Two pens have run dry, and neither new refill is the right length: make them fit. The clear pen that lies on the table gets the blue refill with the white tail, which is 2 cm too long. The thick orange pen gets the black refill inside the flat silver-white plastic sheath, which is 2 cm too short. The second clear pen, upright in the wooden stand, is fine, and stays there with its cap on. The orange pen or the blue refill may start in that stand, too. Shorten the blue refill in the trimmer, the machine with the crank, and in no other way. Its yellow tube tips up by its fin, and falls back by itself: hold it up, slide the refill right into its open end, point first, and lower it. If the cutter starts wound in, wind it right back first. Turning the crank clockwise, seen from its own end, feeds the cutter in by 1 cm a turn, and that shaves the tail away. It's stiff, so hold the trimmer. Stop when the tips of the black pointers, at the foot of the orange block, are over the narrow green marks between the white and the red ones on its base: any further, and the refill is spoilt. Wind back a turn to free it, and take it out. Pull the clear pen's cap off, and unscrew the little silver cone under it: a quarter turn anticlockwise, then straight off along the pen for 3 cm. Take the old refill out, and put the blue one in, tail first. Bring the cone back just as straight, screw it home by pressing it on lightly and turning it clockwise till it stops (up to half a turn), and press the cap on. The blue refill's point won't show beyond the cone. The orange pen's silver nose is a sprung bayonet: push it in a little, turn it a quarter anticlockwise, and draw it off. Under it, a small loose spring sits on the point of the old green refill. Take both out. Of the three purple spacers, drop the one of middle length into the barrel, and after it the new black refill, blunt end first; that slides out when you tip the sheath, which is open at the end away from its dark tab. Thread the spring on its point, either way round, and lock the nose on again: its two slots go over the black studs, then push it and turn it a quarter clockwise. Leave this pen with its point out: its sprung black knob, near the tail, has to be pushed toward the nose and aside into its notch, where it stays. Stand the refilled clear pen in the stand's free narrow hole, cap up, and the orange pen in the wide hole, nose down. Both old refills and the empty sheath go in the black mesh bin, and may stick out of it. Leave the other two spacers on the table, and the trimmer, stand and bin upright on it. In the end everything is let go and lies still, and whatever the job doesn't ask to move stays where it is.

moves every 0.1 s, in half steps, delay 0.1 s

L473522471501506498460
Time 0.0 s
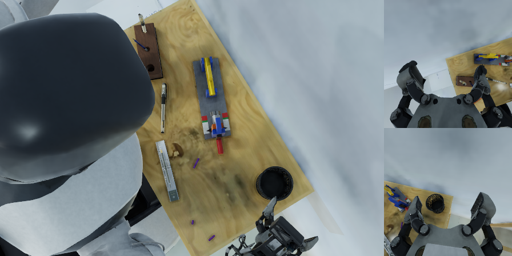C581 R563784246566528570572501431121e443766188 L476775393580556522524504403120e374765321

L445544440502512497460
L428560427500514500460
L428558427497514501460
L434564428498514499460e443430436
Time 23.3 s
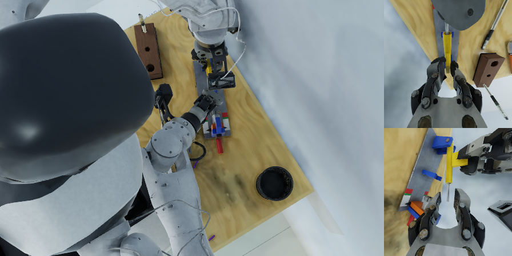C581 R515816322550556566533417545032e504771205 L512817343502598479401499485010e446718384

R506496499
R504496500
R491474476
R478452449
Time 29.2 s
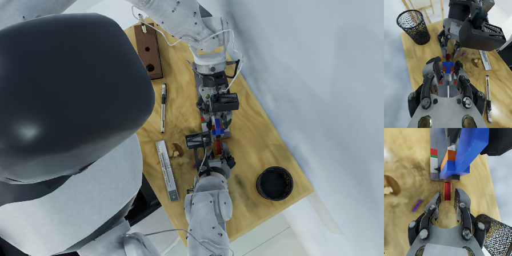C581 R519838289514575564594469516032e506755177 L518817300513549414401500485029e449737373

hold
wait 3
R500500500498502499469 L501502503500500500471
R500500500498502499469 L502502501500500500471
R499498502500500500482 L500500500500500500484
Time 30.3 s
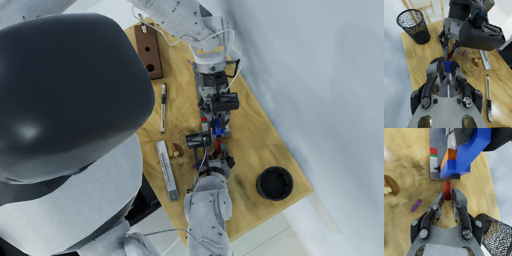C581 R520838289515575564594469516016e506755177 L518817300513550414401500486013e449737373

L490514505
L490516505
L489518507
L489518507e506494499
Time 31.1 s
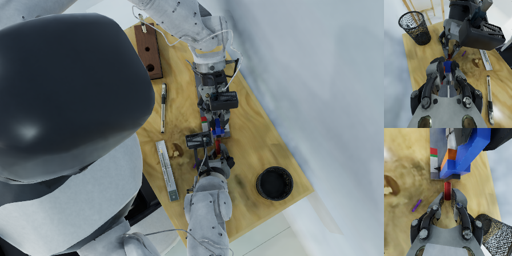C581 R519838289514575564594469515016e506755177 L518817301514548413401501485013e450737373

L489518507
L489518507
L489518507
L489518507
L489518507
L489518507
L489518507
L489518507
R478500498 L489518507
R457500494 L489518507
R457490494 L489518507
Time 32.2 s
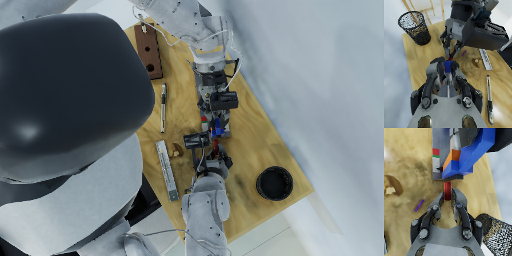C581 R516837289515575564594468515016e505755176 L518817301513548413401501485013e450737373

R464482494 L489518507
R474474496 L490518505
R483468497 L490518505
R496462500 L489518507
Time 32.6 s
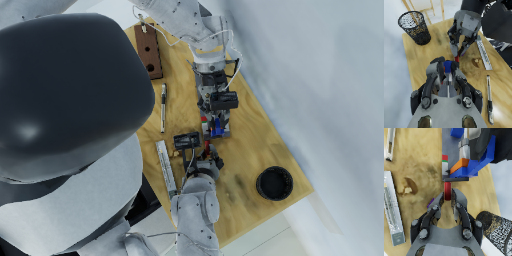C581 R511832288514575564594469515016e505753174 L518817301513548413401501485013e450737373

R504460500 L489518507
R517460503 L490518505
R524460503 L489518507
R533462504 L489518507
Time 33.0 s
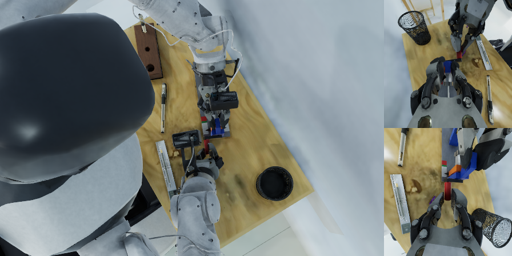C581 R512824288513576564594470516016e507751173 L518817301513548413401501485013e450737373

R539466505 L490518505
R539476505 L490518505
R535482505 L489518507
R537488509 L490520508
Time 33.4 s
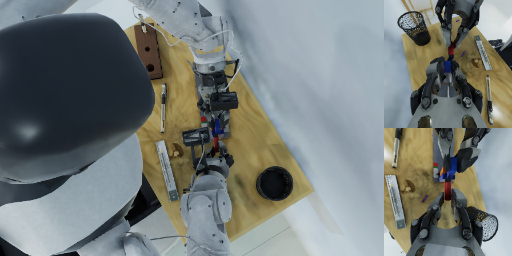C581 R518819288513576564594471516016e509749172 L518816300513547413401500486013e450737373

R543492510 L489520510
R543502510 L489520510505500503490
R543508510 L489520510505500503490
R537518509 L488520509
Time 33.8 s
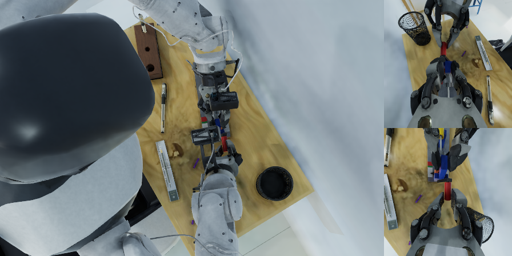C581 R524821290512576564594471517016e510749174 L518817301513548413401501485013e450737373

R532526506 L487518506
R520534503 L487518506
R511540502 L488518504
R498544499 L488518504
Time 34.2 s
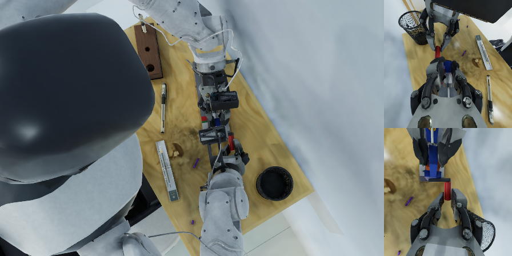C581 R528826291514575565594469515016e510751176 L518817301513548413401501485013e450737373

R487546499 L488518504
R474548496 L488518504
R464548494 L488518504
R455542493 L488518504
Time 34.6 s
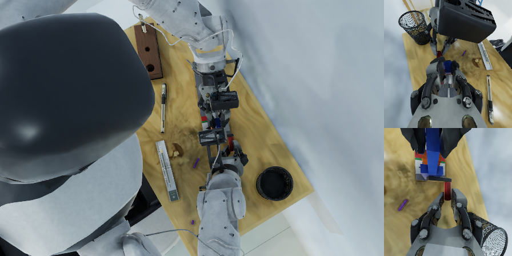C581 R527834290516574565593467514016e508754177 L518817301513548413401501485013e450737373

R449538492 L488518504
R444528491 L488518504
R443520490 L488518504
R447508491 L490518505
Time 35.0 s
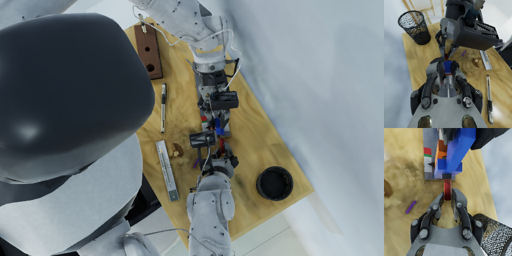C581 R520838289516574565594468514016e506756177 L518817301513548413401500485013e450737373

R451500491 L490518505
R458490493 L490518505
R464482494 L490518505
R474474496 L490518505
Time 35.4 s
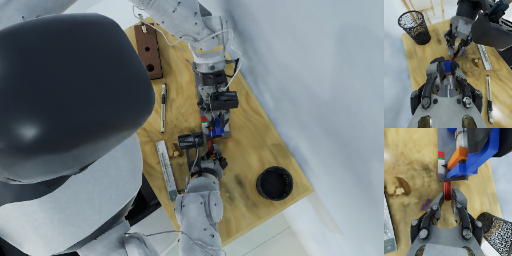C581 R513835288515575564594469515016e505755175 L518817301513548413401500485013e450737373

R483468497 L490518505
R494462499 L490518505
R504460500 L490518505
R515458502 L490518505
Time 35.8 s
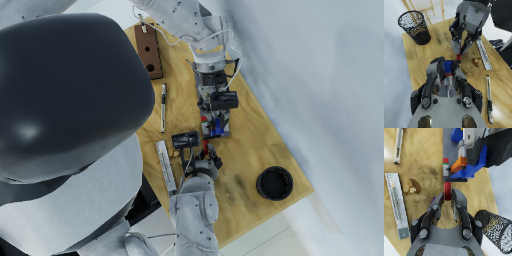C581 R510828288513575564594470516016e505752173 L518817301513548413401500485013e450737373

R524458503 L490518505
R533462504 L490518505
R539466505 L490518505
R543472506 L490518505
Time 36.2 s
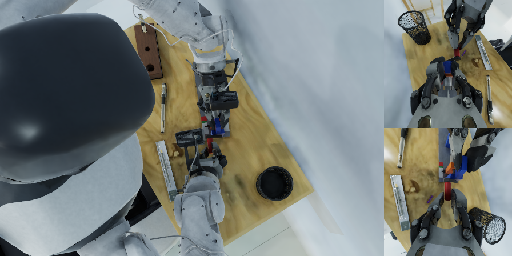C581 R515821289513576564594470516016e508750172 L518817301513548413401500485013e450737373

R541478506 L490518505
R532484506 L489520507
R534490507 L489520507
R535492508 L488522509505500503490
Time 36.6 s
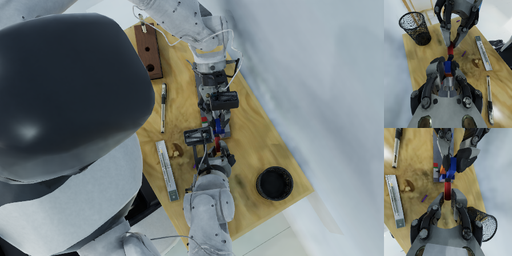C581 R519819289512576564594471517016e509748172 L518816300514547413401501485013e450737373

R537492509501502494490 L486522508505502503490
R531494507501502494490 L486520508505502503490
R527498505 L485520505505502503490
R526504504 L483520504505502503490
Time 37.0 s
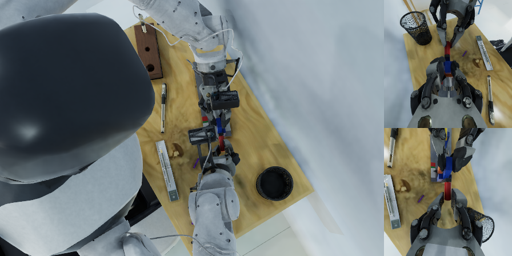C581 R521820290512576564594471517016e510749173 L519817301514548413401501484013e450737373

R527506502 L483520504505502503490
R522510502 L482518503505502503490
R518510502 L482518503504502505490
R513508498 L483518501504504505490
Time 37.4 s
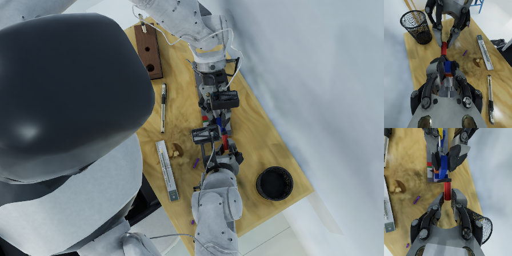C581 R524820290514575565594469516016e510749174 L519817301515548414401501484013e450736373

R508506498 L483518501
R507506497 L483518501
R508506495 L483518501
R508506495 L481518500
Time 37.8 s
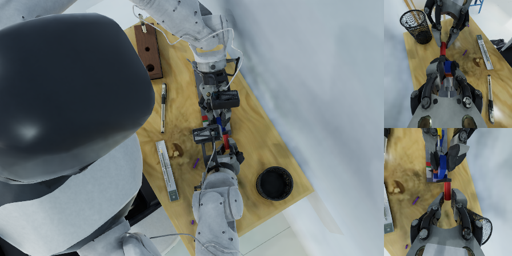C581 R524820291514575565594469516016e510750174 L519817301514548414401501484013e450736373

R507506497 L481518500
R507506497 L483518501
R508506495 L483518501
R508506495 L481518500
R507506497 L481518500
R507506497 L483518501
R508506495 L483518501
R507506497 L481518500
R522516502 L481518500
R536524506 L483518501
R527534505 L482518498
R513538501 L482518498
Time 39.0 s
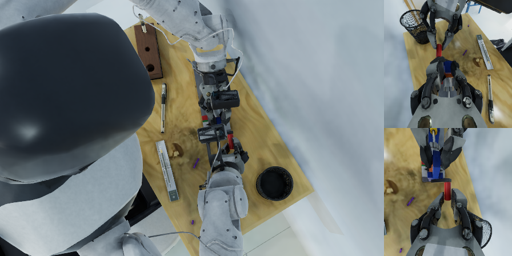C581 R528824291514575564594468516016e510751176 L519817302514548414401501484013e450736373

R500542500 L482518498
R492544497 L482518498
R480546497 L482518498
R473546495 L482518498
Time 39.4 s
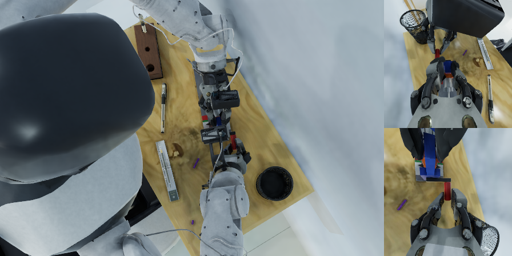C581 R529831292516574565593467515016e509754177 L519817302514548414401501484013e450736373

R464544494 L482518498
R458540493 L484518499
R453534492497498505490 L484518499
R450530493497498505490 L484518499
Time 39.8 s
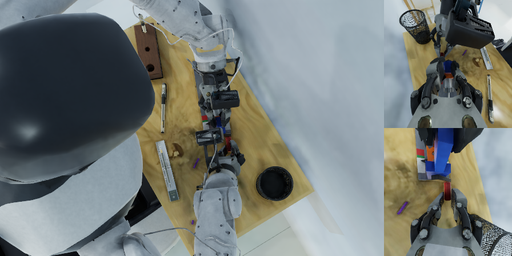C581 R525836291517575565593467514016e507756178 L519817301514548414401500485013e450736373

R450522493 L484518499
R451514491 L486518500
R451506491 L486518500
R453498492 L486518500
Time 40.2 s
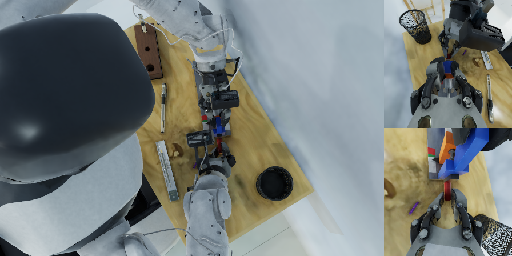C581 R519838290516575564593467514016e505756177 L519817301514548414401500485013e450736373

R461488495 L486518500
R468482494 L486518500
R477474495 L486518500
R485468498 L486518500
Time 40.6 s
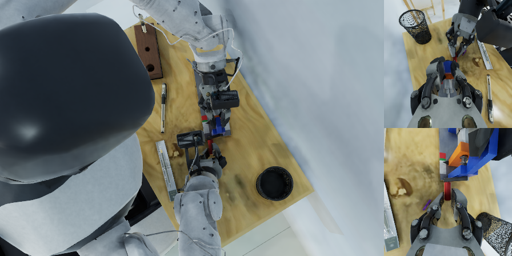C581 R513834289515576564594469516016e505755175 L519817301514548414401500485013e450736373

R496464500 L486518500
R504462500 L486518500
R515460502 L486518500
R521460504 L486518500
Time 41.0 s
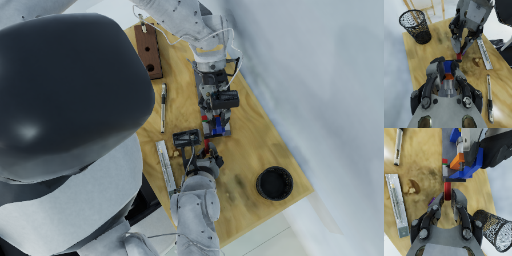C581 R512827289513576564594470516016e506752174 L519817301514548414401500485013e450736373

R530462505 L486518500
R535464505 L486518500
R538470507 L486518500
R538476507 L486518500
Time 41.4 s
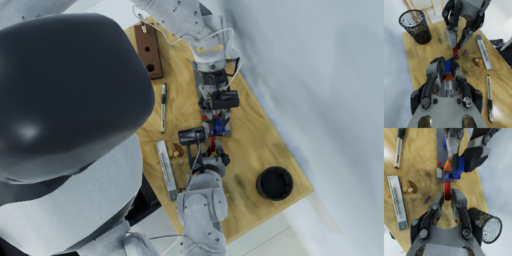C581 R516821289513576563594470516016e508750173 L519817301514548413401500485013e450736373

R540480508 L486518500
R543482510 L485518502
R543490510 L486520503
R548496511505502496490 L485520502
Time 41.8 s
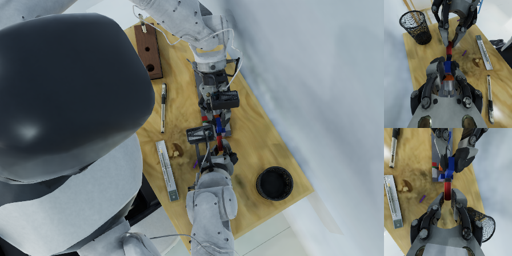C581 R521819290512577563594471517016e509749174 L519817301514548413401501485013e450736373

R545504511505504496490 L485520502
R544510509503504495490 L483518501
R532518506 L481518500
R523520505 L481518500
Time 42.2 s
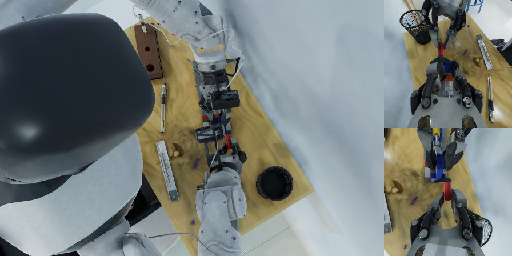C581 R527822291514575565594469516016e510750175 L519817301514548414401501484013e450736373

R517520503 L481518500
R509514501 L482518498
R506512499 L482518498
R506516499 L482518498
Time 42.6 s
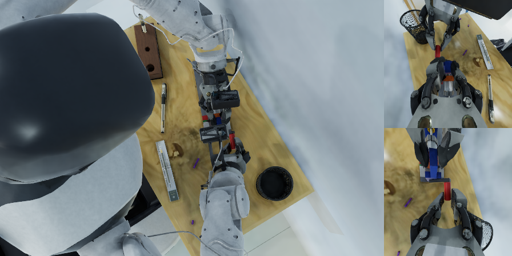C581 R528824292515575565594469515016e510751176 L519817302514548414401501484013e450736373

R506520499 L482518498
R504520500 L482518498
R503520499 L482518498
R501514498 L482518498
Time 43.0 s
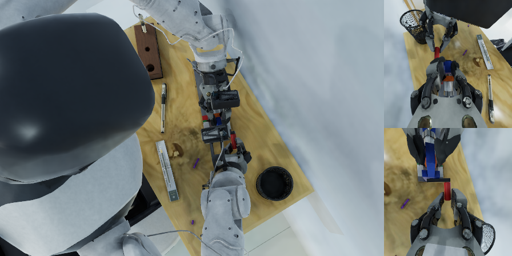C581 R530826292515574565594468515016e510752176 L519817302514548414401501484013e450736373

R498508499 L482518498
R498506499 L482518498
R498508499 L482518498
R498508499 L482518498
R498506499 L482518498
R498506499 L482518498
R498506499 L482518498
R498506499 L482518498
R498506499 L482518498
R498506499 L482518498
R498506499 L482518498
R498506499 L482518498
R492488497 L482518498
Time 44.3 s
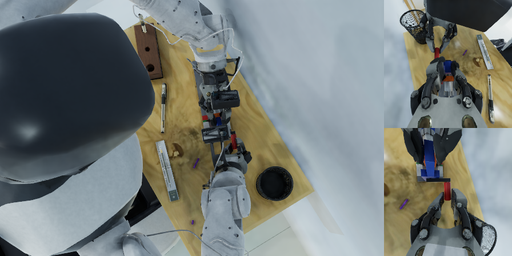C581 R530827292515574565594468515016e510752176 L519817302514548414401501484013e450736373

R487470499 L482518498
R470468495 L482518498
R459474494 L482518498
R449486492 L482518498
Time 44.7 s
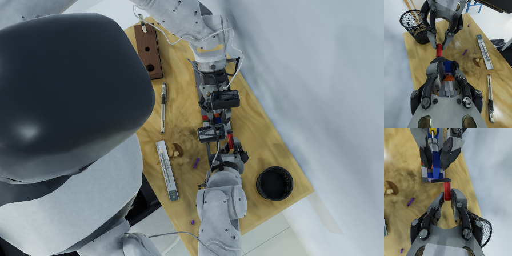C581 R525821291515575565594468515016e509751174 L519817302514548414401501484013e451736373

R443496490 L482518498e508490498
R441510492 L482518498e510488499
R444520491 L481518500
R455528493 L482518498
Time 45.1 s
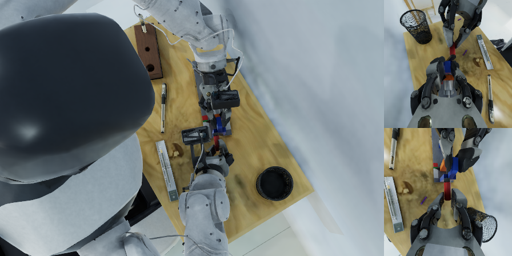C581 R516821289516574565593467514016e507751173 L519817302514548414401501484013e452735373

R461536495 L484518499
R476542497 L486518500
R487546499 L486518500
R503546502496498502490 L486518500
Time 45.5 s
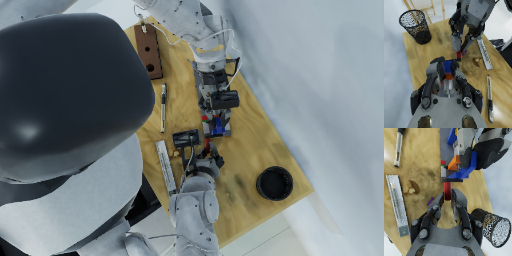C581 R511828289515575565594468515016e505753174 L519817301514548414401501485013e452734373

R518542504 L486518500e508492498
R534534507 L486518500e511490497
R547528508 L484518499
R559516511 L484518499
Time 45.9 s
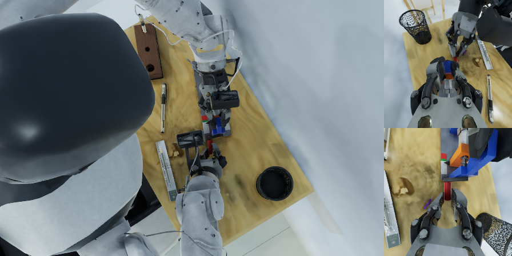C581 R515836289513576564594470517016e505755176 L519817301514548414401500485013e453733373

R565504512 L486518500
R567490513503504495490 L486518500
R561480512503504495490 L485518502
R532486508 L485518502
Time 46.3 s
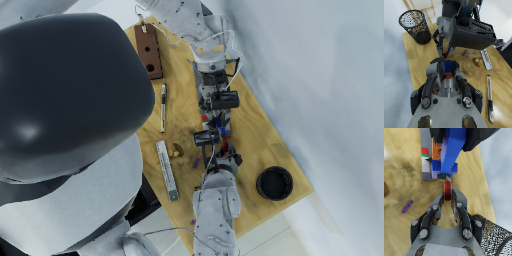C581 R526836291514576564594469516016e507756178 L519817301514548414401501485013e453733373

R526484507 L486518500
R526480504 L484518499e508494498
R527476505 L484518499e509492496
R521484504 L484518499
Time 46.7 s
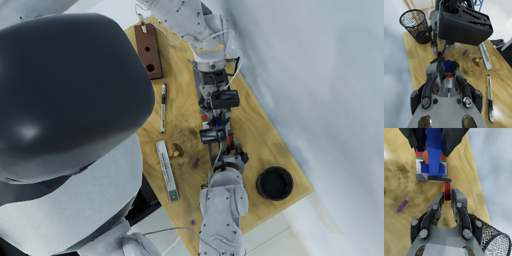C581 R529832292514576564594470516016e509755178 L519817302514548414401501484013e454732373

R515486502 L487516499
R512484500 L488514500
R507484500 L491512499
R504488500 L493510500
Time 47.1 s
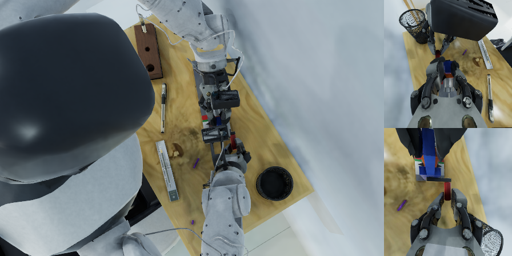C581 R530830292514575564594469516016e509754178 L519817302513549414401500485013e455731372

R503490499 L494508501
R501488498 L497506501
R500492500 L499506502
L499506502
